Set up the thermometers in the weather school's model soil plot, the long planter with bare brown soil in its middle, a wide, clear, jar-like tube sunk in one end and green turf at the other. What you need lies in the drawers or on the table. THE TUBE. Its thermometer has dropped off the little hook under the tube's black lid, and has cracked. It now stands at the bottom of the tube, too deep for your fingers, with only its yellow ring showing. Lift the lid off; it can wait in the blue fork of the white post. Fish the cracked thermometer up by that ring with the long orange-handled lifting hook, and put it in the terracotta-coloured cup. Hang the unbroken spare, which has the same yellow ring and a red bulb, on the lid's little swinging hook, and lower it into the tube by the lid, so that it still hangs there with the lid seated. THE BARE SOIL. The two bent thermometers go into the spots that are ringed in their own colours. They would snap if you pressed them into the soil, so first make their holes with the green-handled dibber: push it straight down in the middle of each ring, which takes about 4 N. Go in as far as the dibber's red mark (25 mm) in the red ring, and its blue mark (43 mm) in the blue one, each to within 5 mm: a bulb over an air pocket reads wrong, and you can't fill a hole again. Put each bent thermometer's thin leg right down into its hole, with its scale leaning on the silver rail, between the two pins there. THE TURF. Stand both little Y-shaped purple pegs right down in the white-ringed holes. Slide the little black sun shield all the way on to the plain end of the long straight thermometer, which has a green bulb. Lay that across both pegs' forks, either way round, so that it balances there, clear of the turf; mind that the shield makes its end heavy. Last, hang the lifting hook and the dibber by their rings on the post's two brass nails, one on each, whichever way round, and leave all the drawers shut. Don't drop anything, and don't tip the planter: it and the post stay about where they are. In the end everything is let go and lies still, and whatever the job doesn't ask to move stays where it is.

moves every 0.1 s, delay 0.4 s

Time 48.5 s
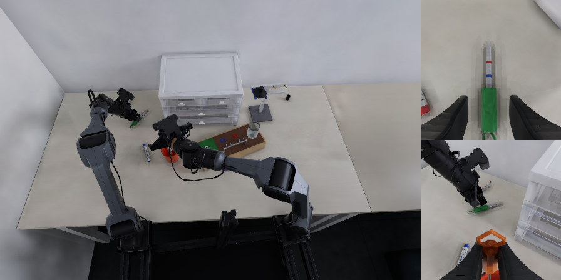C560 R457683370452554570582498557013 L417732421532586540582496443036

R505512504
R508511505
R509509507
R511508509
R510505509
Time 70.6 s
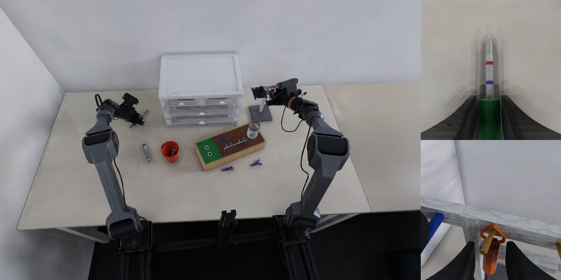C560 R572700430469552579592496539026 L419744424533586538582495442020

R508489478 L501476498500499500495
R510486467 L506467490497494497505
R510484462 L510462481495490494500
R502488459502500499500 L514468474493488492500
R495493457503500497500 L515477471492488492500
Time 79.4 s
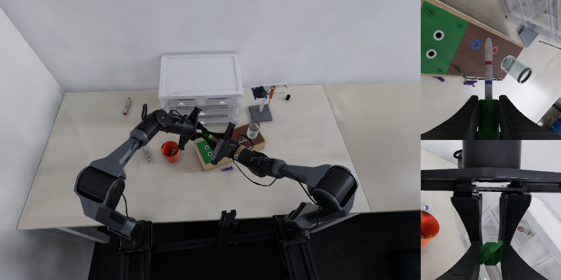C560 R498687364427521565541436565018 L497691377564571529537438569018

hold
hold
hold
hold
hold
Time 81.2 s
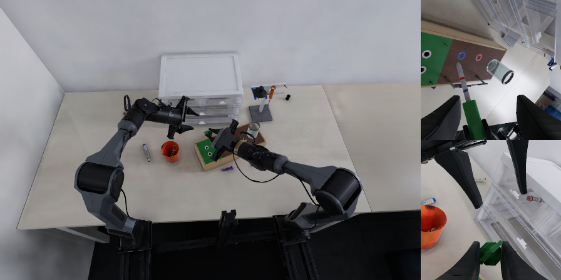C560 R500689368435540564552461576018 L488686387572563530534431564050

R515504511481517501500 L502497496
R515505511482519501500 L502498497
R515507512483520500500 L501498497
R516508512484521499500 L501498497
R515509511486521498500 L502497496
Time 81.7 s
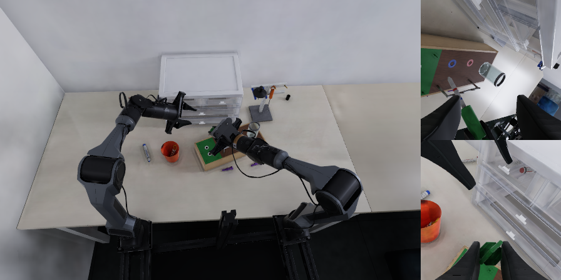C560 R503690372445555563564479574018 L486685391576558529533427560050

R514508510487521498500 L502498496
R514507510488523498500 L502498497
R515507511490523497500 L501498497
R516507511491524497500 L501497497
R516506511492524497500 L502497497
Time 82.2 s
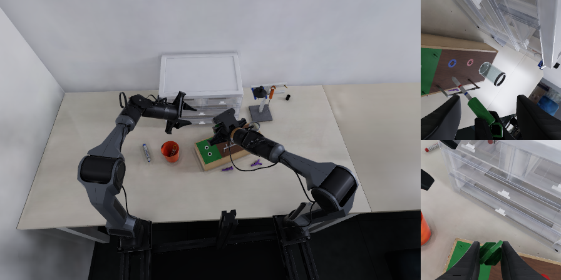C560 R507691377461568562583496556018 L486685391576558529533427560050

R516506510494525497500 L502498496
R516505509496525497500 L502498496
R515508508497522497500 L501498497
R513509507499517497500 L501498497
R511508506500512497500 L501498497
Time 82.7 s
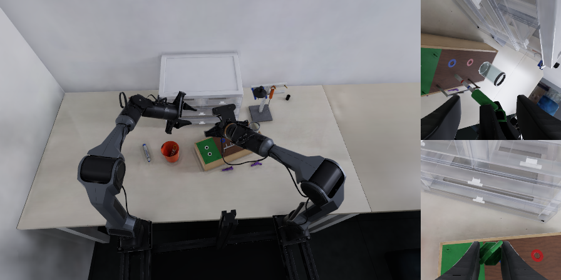C560 R510693382482578560596500528018 L486685391576558529533427560050

R509507504500507497500 L502498496
R507507503501504497500 L502498496
R506507503501502497500 L501498497
R505508502501502497500 L501498498
R505509502500501497500 L501498498
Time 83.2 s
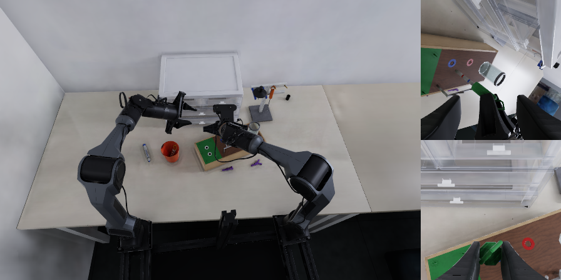C560 R513697384497580559600500505018 L486685391576558529533427560050

R505506502 L501498498
R504504502 L501498498
R504502501 L501498498
R504502501 L501499498
R504502501
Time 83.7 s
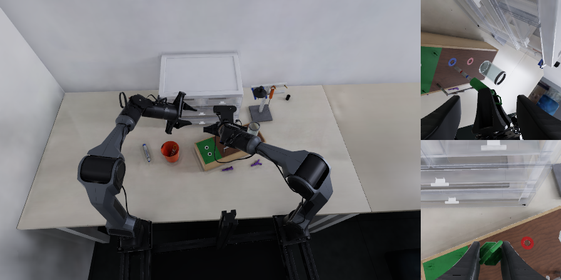C560 R513699385499580560600499503018 L486685391576558528533427560050

R505502501
R505502501
R504502501
R503502501
R503501501
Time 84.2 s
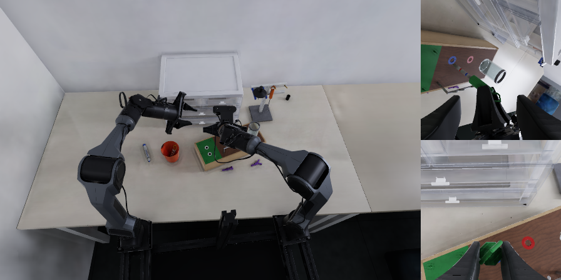C560 R513700385499580560600499503018 L486685391577558528533427560050

R503501501
R503501501
R503501501
R505504501
R506507501502500498500
R505509501
R503506501
R501502501
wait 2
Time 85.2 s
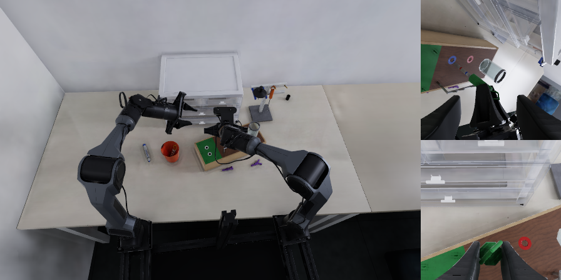C560 R514701385500580560600497503018 L487685391577558527533427560050

hold
R501503500
R502506501
R501507500
R501508500
R501508500
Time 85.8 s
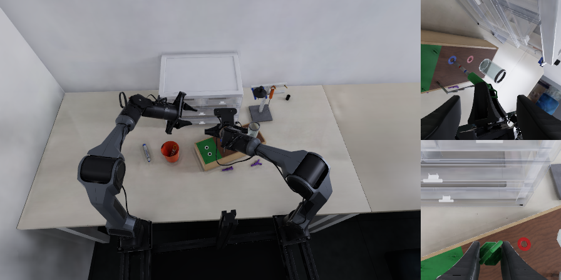C560 R515702385500579561600497503018 L487685391577558527533427560050

R501508499
R501508499
R501507498
R501507498
R501507498
